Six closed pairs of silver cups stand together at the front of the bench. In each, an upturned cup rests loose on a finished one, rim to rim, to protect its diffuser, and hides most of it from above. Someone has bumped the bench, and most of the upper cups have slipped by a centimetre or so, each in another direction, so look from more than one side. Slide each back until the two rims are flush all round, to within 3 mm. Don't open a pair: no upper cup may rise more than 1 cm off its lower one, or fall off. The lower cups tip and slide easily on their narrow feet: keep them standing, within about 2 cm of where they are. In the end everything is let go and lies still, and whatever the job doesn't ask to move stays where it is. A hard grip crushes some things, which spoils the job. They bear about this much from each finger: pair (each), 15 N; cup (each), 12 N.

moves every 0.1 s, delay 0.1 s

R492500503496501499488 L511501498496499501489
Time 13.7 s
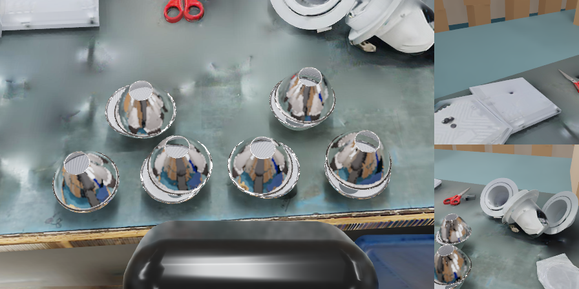C561 R601631313468560573592501540064e603615220 L394628360530558576592502462065e385618265

R483501505493503498488 L522501497493498502489
R477502507490503496492 L531500496491498504492
R475503507488503496500 L533502496489497504500
R480502507491501496500 L528501497492498504500
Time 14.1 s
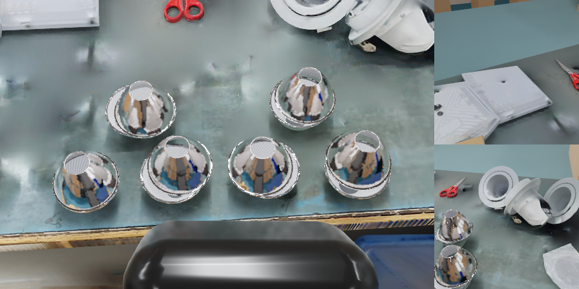C561 R593632315472569567594504534053e606609221 L403630359526567570594498466054e384615269

R480503507491502496500 L527501497492498504500
R476504508489504496500 L531504496490497503500
R473504509489502495500 L535503496490498504500
R474505509489501495500 L535504496490498504500
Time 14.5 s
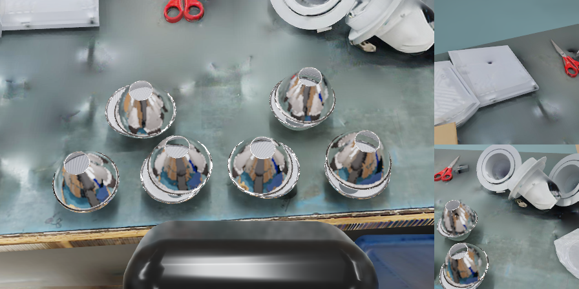C561 R584634317478579557596506528053e613596228 L416632357521577560596497471054e386609278

R475505509489502495500 L535504496489498504500
R475504509489502494500 L535505496489498504500
R475505509489502494500 L535505497490498504500
R474505509489502495500 L537506496490498503500e520475529
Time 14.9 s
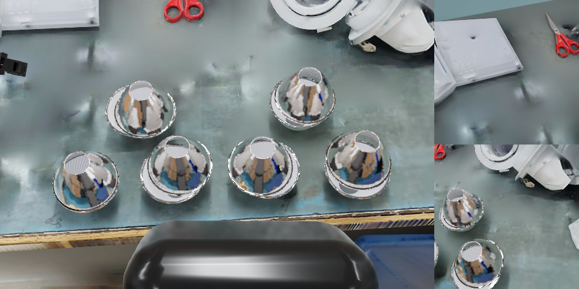C561 R573637320485589543598507521053e616575244 L429635354514587547597497476054e392601292

R475504510489502495500 L537507496489498503500e522474527
R476502512490502495500 L535506497490498503500
R474498517491504495500e493515579 L536507496490498503500
R466502518489503495500e489531593 L537509495489498503500
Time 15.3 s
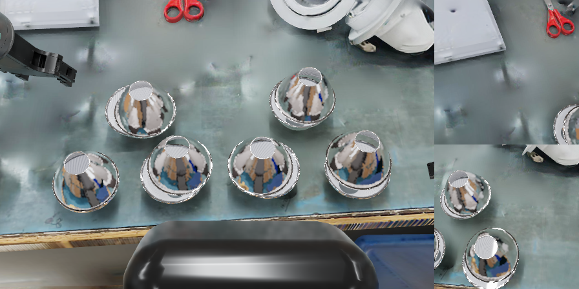C561 R565641322490595529599506515053e608556261 L443639353509594533598497482054e402593303

R460507515486501494500e476529596 L537509495489497503500e534482521
R461507512487500494500e467521582 L534508495490498502500e531481516
R467505508491498497500 L528505497492499501500
R479505504493500498500 L522505497494499501500
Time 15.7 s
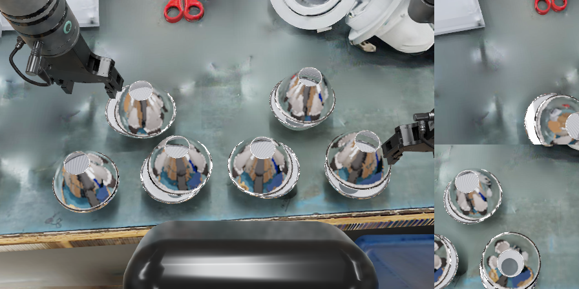C561 R554643327497599513600502509053e602565289 L456643351504598518599498486054e414588311

R489503502496501499500 L514503498496499501500
R490502502497500500500 L511503498497499501500
R492503502496501499500 L510503498497499501500e510490503
R492503502496501499500 L511504498497500501500e510489502
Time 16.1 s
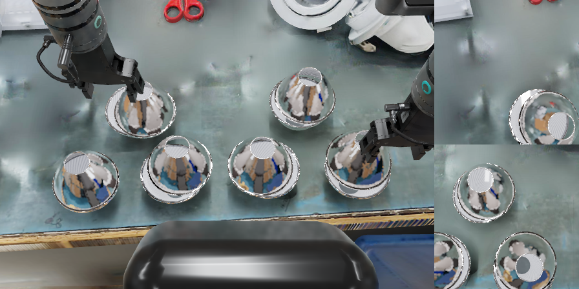C561 R549645328498600507600501507053e596568297 L462645350502599512599499488054e421586313

R493502502 L509501500498499501500
R495502502498500499500 L507501500
R496501501498500499500 L507501499498500500500
R496501501498500500500 L506501499498499500500
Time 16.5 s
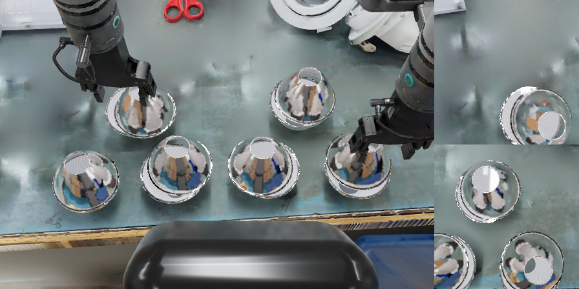C561 R546645328500600503600500506053e592569301 L465645349501600509599500489054e425584314

R496501501498501500500 L506502499498500501500
R496502501 L506502498498500501500e507493501
R496501500 L504501499e503492500
L502498501
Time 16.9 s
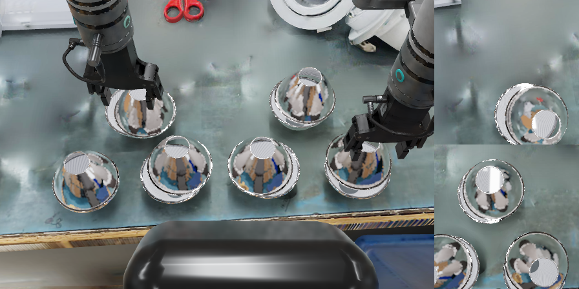C561 R545646329500600501600500505053e590569303 L467646349500600506599500489054e428583315

hold
hold
hold
R500503506499500499500 L502502506
R500506513 L503505513
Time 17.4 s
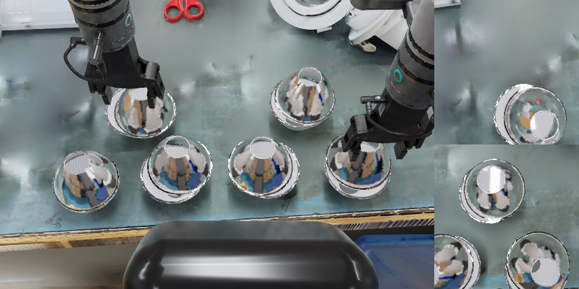C561 R545646329500600500600500505053e590570303 L467646349501600506599500490054e428582315

R500512516 L504512516
R500516514 L504516515
R499513508 L503512509
R499511505 L503511506
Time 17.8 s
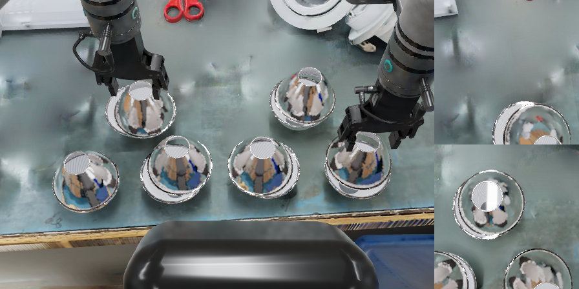C561 R545651335501600500600499505053e587573306 L468650355501600506599500490054e432583315

R499512506 L502512506
R500509504 L501509503
R499504501500500501495 L500505501499500500495
R500503501500500501495 L500504501500500500495
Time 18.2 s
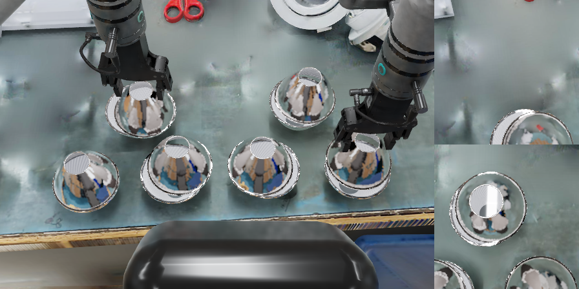C561 R545654336501600500600499505052e587575307 L469654357501600506599500490053e433585316

R500502501500500500495 L500503500500500500495
R500501501500501500495 L500502499500500500495
R500500500500500500495 L499501499500500500495
R500500500500500500495 L500501500500500500495
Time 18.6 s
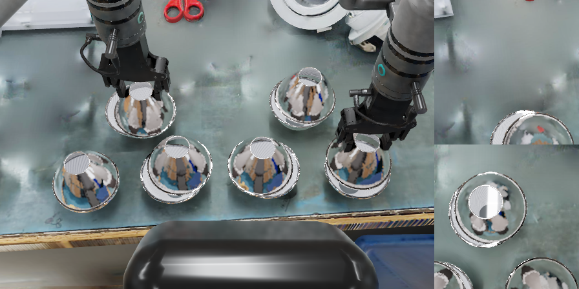C561 R545655337500600500600500505045e587575307 L469654357501600506599500489047e433585316

R500500500500500500495 L500501500500500500495
R500500500500500500495 L500500500500500500495
R500500500500500500495 L500500500500500500495
R500500500500500500495
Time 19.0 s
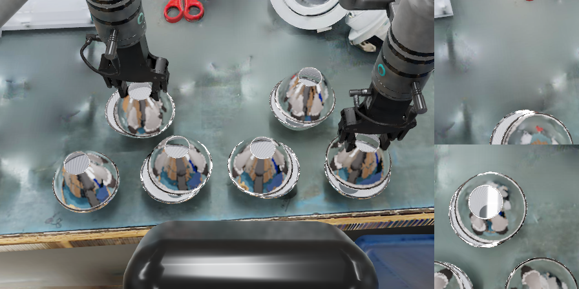C561 R545655337500600500600500505041e587575307 L469655357501600506599500489042e433585316

hold
R500498500500500500508 L500498500500500500508
R500496499 L500496500
R499496497 L497497501
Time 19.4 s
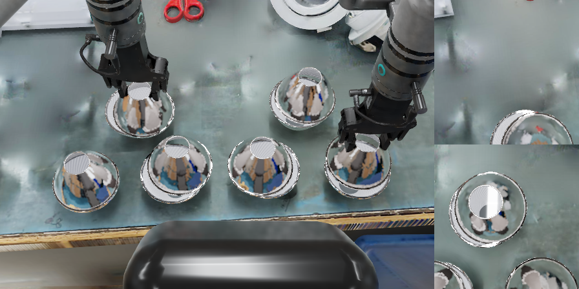C561 R545655337500600500600500505041e587575307 L469654357501600506599500490042e433585316

R499498495 L495498502
R499499496 L495499502
R500499496 L495499501
R499500496 L495499501
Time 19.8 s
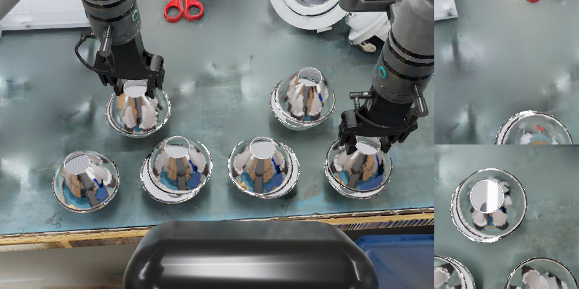C561 R544654335501600500600499505041e587575306 L467654358501600506599500490042e432585316

R499500496 L495500502
R499500497 L497500501
R500501499 L498501501
R499502500 L499501501
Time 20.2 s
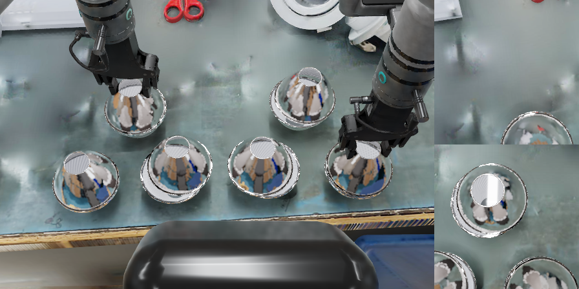C561 R544654334501600500600499505041e588575306 L466654358501600506599500490042e431585316

R499501500
hold
hold
hold
R500500500500500500514 L500500500500500500514
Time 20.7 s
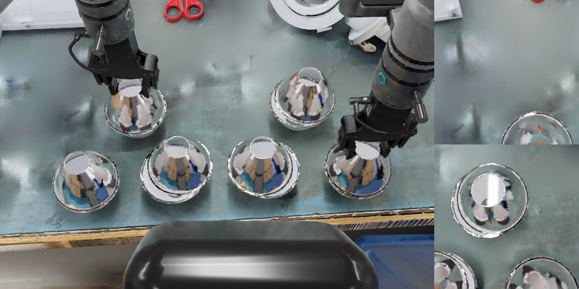C561 R544654334500600500600500505041e588575306 L465654358501600506599500489042e431585316

R500500500500500500512 L500500500500500500512
R500498500500500500508 L500497500500500500508
R500496500 L500494500
R500489501501499500500 L502486497499501500500
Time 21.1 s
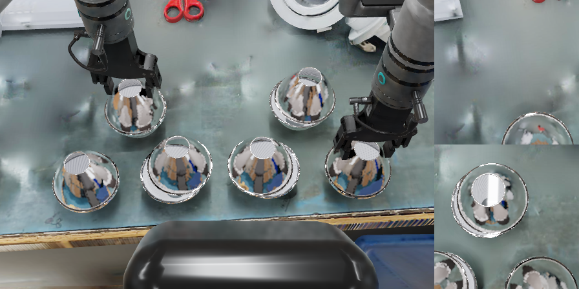C561 R544654334500600500600500505052e588574306 L465654358501600506599500490053e431584315

R499483502 L504480494
R494481509503499500500 L510480484499502500500
R490481515504499501500 L514483474499502500500
R492487511 L510491481
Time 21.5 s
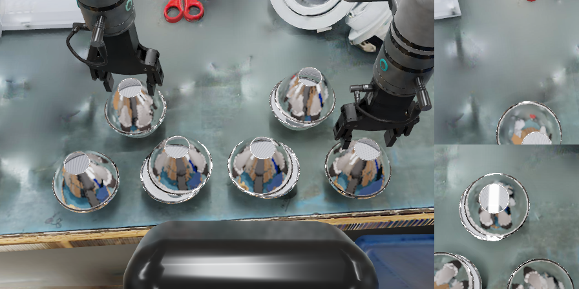C561 R543648336500600502600500506052e586572306 L468647354501600505599500488053e432581315

R490494513 L509496480499502500500
R486498518502499499500 L513499472498502501500
R484498519503498500500 L515499470498503500500
R484500518503498500500 L514501471498503500500
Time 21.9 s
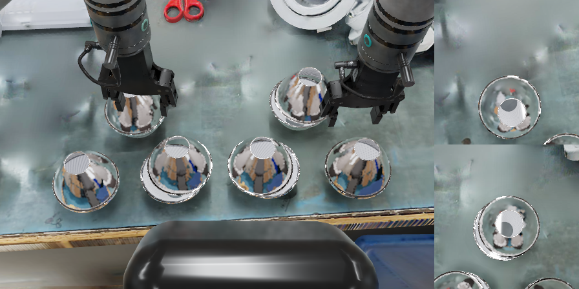C561 R538646342500600505600500507052e581571309 L473645344500600503599500486053e431581315

R486501518 L512502473
R487502514502499500500 L511503477499502500500e501495500
R490501511 L509502482499502500500e501493499
R495501507 L505499491
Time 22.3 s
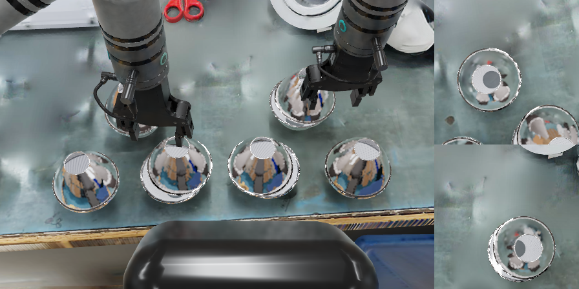C561 R533646349500600508600500508052e575572311 L477646334501600501599500484053e431582315

R496501506501499500500 L504500492
R496501506 L504501491499501501500
R495501506 L505501490
R495501505 L504501492
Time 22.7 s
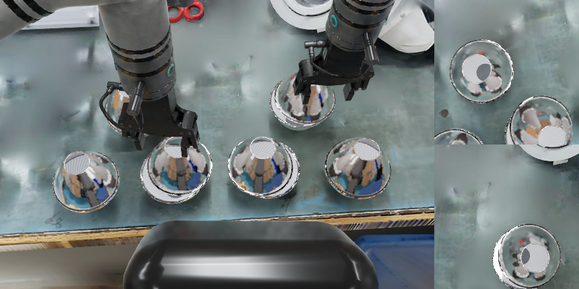C561 R531647351499600509600500509052e573572312 L479646331500600501599500483053e432581315

R496500504 L503501493e499494499
R497500504501499500500 L503501494e499493499
R498500504 L503500495
R497500504 L503500495
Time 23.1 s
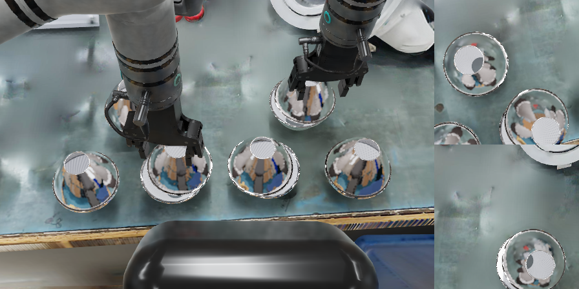C561 R530647353499600510600500509052e571573313 L480647329500600500598500482053e432579315

R497500503 L502500495
R498500502 L502500496
L501500498
hold
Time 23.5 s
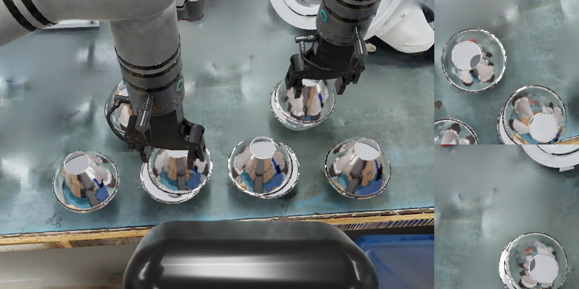C561 R529647353499600510600500510052e570573313 L481647327500600500598500482053e432579315

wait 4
R499502506 L502503505
R498504513 L502505511
R498510518 L502511515500501500500
R497514517 L503514515
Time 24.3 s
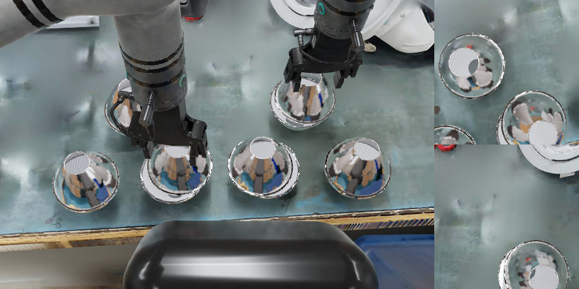C561 R529648357499599510600500510052e568574314 L482648330500600500598500481053e433580315

R498511510 L502511510
R497509506501500501500 L500510506
R498510507 L500511506
R500509504 L500508504
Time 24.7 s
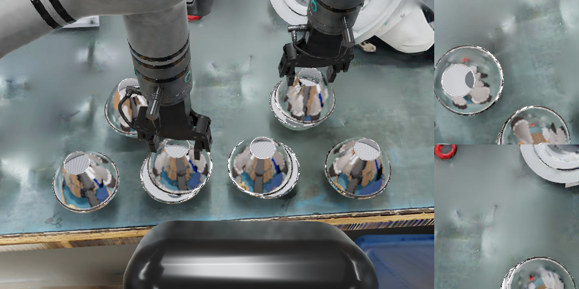C561 R528652362499599511600500510052e565576315 L482653334500600500598500481053e435582316

R500505501499500500495 L500504502500499500495
R500503501499500500495 L499503501500500500495
R500502500500500500495 L499503501500500500495
R500501499500500500495 L499502501500500500495
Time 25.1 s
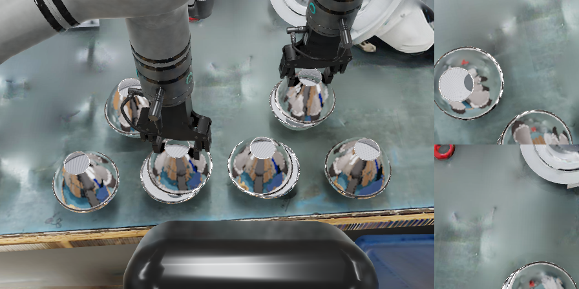C561 R528655363499599511600500510048e564578315 L483654335500600500598500481049e435583316

R501500500500500500495 L499501501500500500495
R501500500500501500495 L499501500500500501495
R501500500500500500495 L499501500500499501495
R501500500500500500495 L499500501500499500495
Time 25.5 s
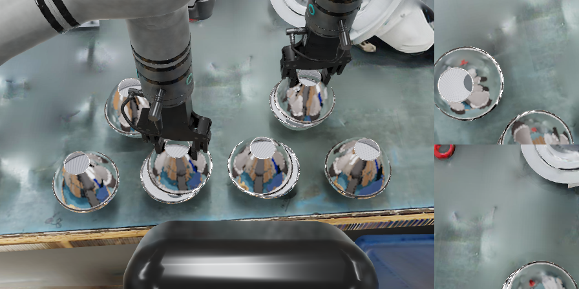C561 R528655363499599511600500510042e564578315 L483655335500600500598500481043e435583316

R501500500500500500495 L499500501500500500495
L499500501500500500495
L499500500500500500495
R500498500500500500508 L499498500500500500508
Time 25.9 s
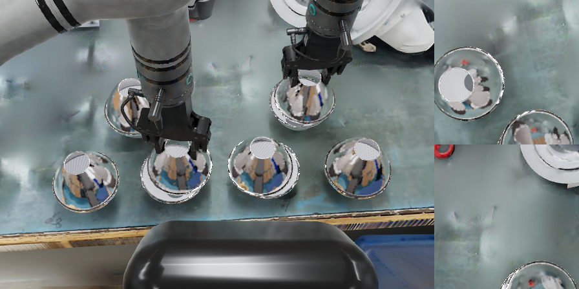C561 R528655363499599511599500510041e564578315 L483655335500600500598500481042e435583316

R499496500 L499496500
R498496499 L498496497
R497498498 L498498495
R497499498 L498499496
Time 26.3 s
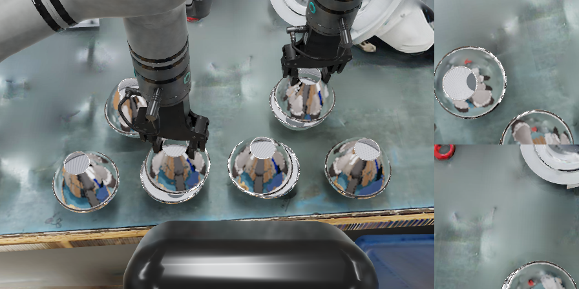C561 R528654363499599511600500510041e564577315 L482654334500600500598500481042e435583316

R497499498 L498500496
R497500497 L497500496
R496500497 L497500495
R497501498 L498500497
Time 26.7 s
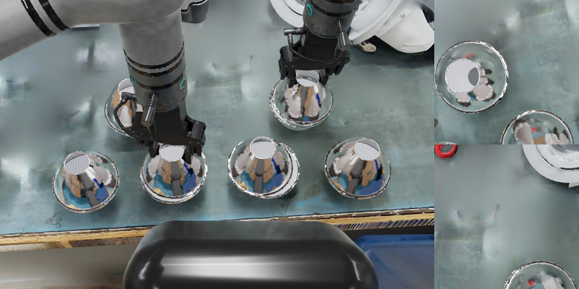C561 R527654362499599511600500510041e564577315 L481654333500600500598500481042e433583316

R498502499 L499502498
R499502500
hold
hold
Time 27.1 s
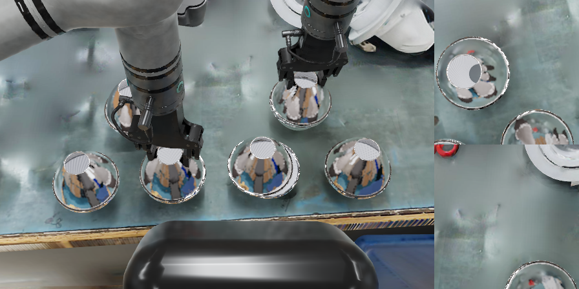C561 R526654362499599511600500510041e564578315 L480654332500600500598500481042e432583316

hold
R499500500500500500514 L500500500500500500514
R500500500500500500512 L500500500500500500511
R500497500500500500508 L500497500500500500507
R500493500 L500495500
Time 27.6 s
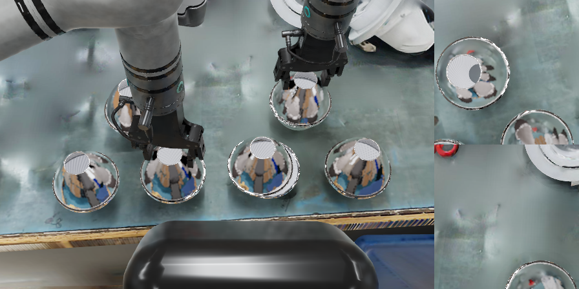C561 R526654362499599511600500510052e563577315 L480654332500600500598500481053e432583316

R498485496499499500500 L501488500
R496479493498498500500 L501482500
R491481482498498500500 L499475500
R488485472498498500500 L496472500
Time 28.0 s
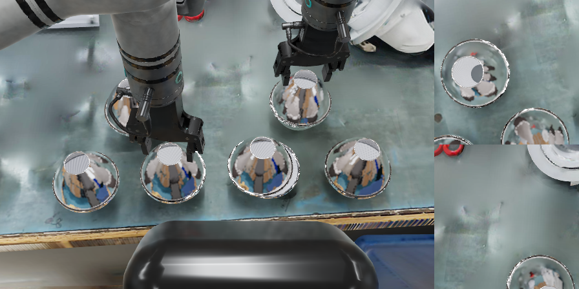C561 R525649359499600509599500511052e563575315 L480649332500600500598500481053e433581315

R491490478498497500500 L497480500
R492494478498498499500 L491483499
R489498471498498499500 L485482498
R485498466497496500500 L482480498
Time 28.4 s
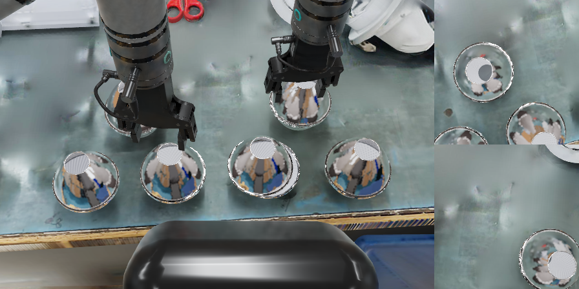C561 R521646349499600506599500514052e564572314 L477641332500600500598500481053e431576314

R487500469497497500500 L479488498e480486493
R489501472498498499500 L477496498e477489492
R490501476498498499500 L479499498
R492501480498497500500e497505502 L483499498
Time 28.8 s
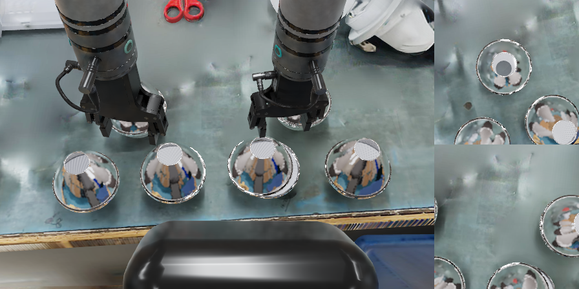C561 R516646337500600503599500517052e564572314 L469637331500600500598500481053e424572312

R495500489e499505502 L491499499
R498502491 L493500499
R497502490 L493501498
R496501490 L492501499e491494495
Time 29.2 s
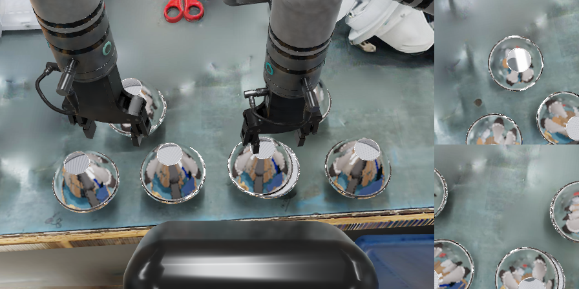C561 R514646332500600502598500518052e563573314 L465637330500600500598500481053e420571310

R496501492499499500500 L494501499e492493495
R496500493 L495500500
R497500493 L496500499
R497500494 L495501499
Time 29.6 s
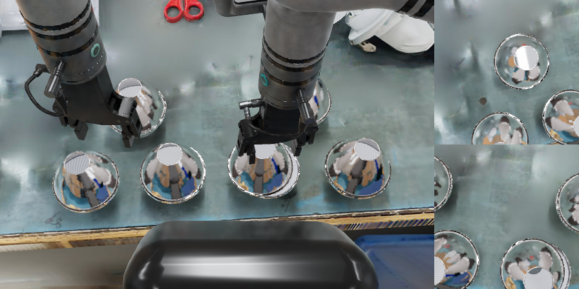C561 R513647329500600501598500519052e563573314 L462637330500600500598500481053e417570309

R497500494499499500500 L496501499
R497500494 L496501499
R498500496
hold
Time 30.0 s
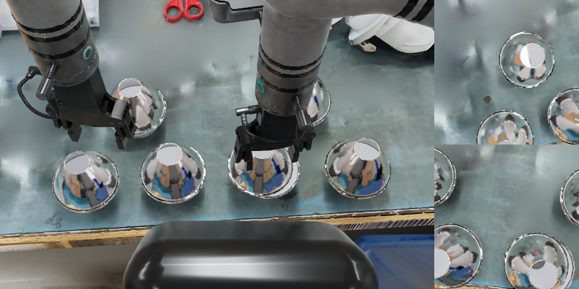C561 R512647327500600500598500519052e562573315 L460638330500600500598500481053e416570308

hold
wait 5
R499502506
R498505512
R499511516
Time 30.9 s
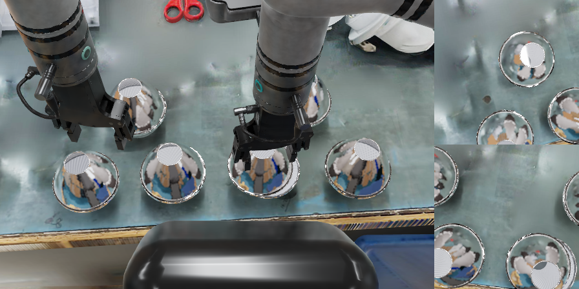C561 R511647328500600500598500520052e561573315 L460638330500600500598500481053e415570308

R498514514
R499511510
R499510507
R499511506
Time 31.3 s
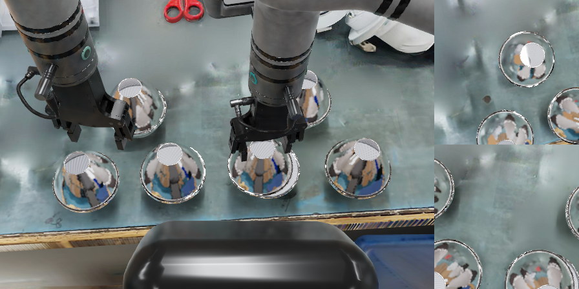C561 R511652333500600500598500520052e560576315 L460638330500600500598500481053e415570308

R500509504
R500505502500500500495
R501503502500500500495
R501502502500500500495
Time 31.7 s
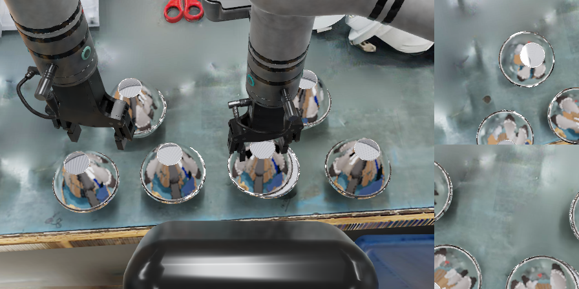C561 R510654334500600500598500520050e559577316 L460638330500600500598500481053e415570308

R501501502500500499495
R501501501500500499495
R501501501500500500495
R501501501500500500495
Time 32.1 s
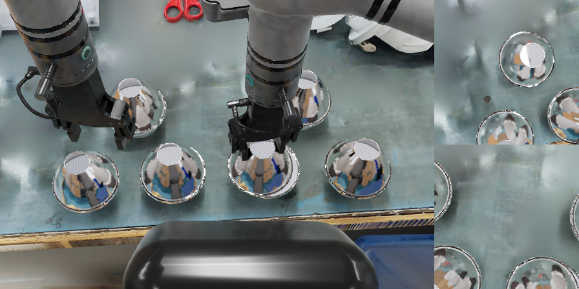C561 R510655334500600500598500520043e559578316 L460638330500600500598500481053e415570308

R501500501500500500495
R500500501500500500495
hold
hold
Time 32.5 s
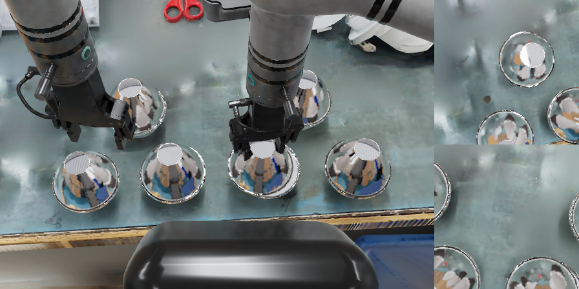C561 R510655335500600500598500520040e559578316 L460638330500600500598500481053e415570308

R500498500500500500508
R500496500
R502496499
R504498498
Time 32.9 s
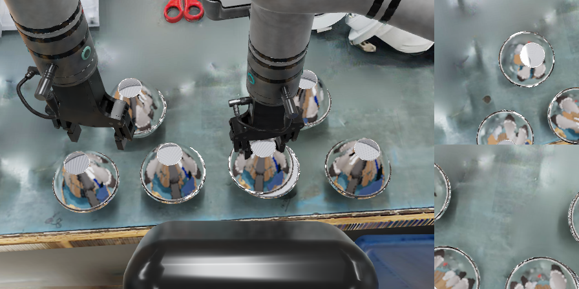C561 R511654335500600500598500520040e559577316 L460638330500600500598500481053e415570308

R506500498
R506501498
R503501499
R501502499
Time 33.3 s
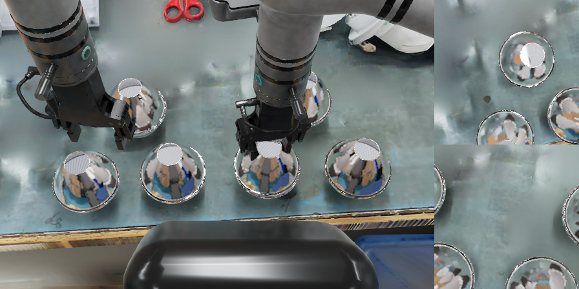C561 R513654334500600500598500520040e561577316 L460638330500600500598500481053e415570308

hold
hold
hold
hold
R500500500500500500514
